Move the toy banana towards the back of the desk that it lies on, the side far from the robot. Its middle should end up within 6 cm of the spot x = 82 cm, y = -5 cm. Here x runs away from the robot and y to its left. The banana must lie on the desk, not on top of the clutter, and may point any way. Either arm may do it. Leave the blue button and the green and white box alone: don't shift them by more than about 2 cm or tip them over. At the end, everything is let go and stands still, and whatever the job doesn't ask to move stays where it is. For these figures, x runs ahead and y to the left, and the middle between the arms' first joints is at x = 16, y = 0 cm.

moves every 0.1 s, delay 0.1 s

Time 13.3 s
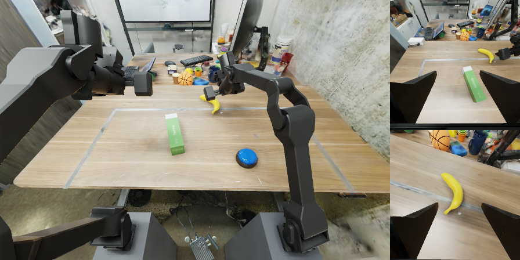C547 R526614414490577562596490528086 L443569358503562578600499497086

R501498500
hold
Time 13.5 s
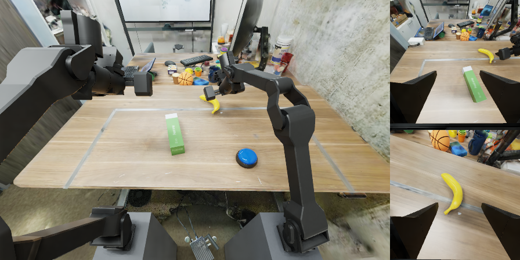C547 R526614414490577563596490528086 L443569358503562578600499497086

hold
hold
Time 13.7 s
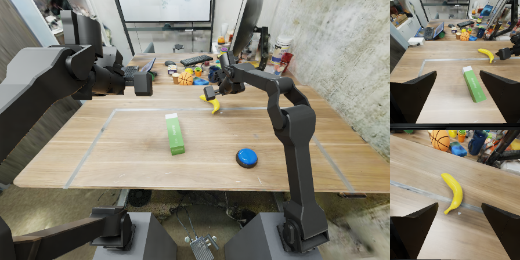C547 R527613414490577563596490528086 L443569358503562578600499497086

hold
hold
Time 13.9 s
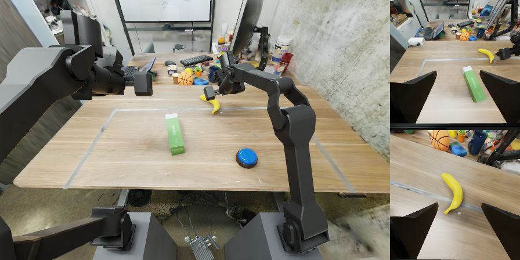C547 R527614414490577563596490528086 L443569358503562578600499497086

hold
hold
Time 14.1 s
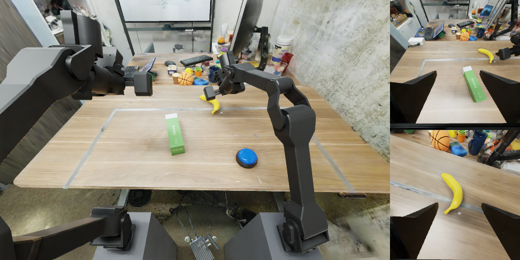C547 R527614414490577563596490528086 L443569358503562578600499497086

hold
hold
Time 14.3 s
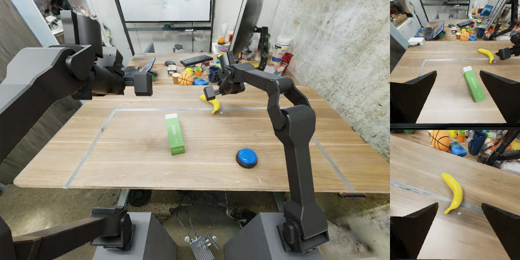C547 R527614414490577563596490528086 L443569358503562578600499497086

hold
hold
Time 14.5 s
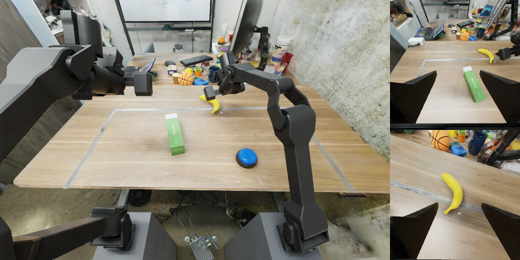C547 R527614414490577563596490528086 L443569358503562578600499497086

hold
hold
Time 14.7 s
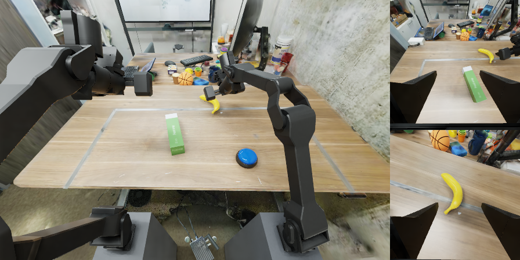C547 R527614414490577563596490528086 L443569358503562578600499497086

done
